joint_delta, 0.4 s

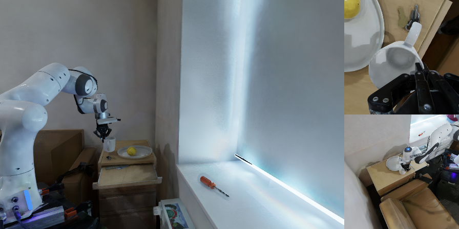R joints 22 54 16 -73 -19 127 -33, 632 413 155, 5 -2 -100, -96 27 -6, 6. Camera -208 -849 550, 79 60 -13, 61 -79 2

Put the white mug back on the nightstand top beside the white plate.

R518568495599501472494494
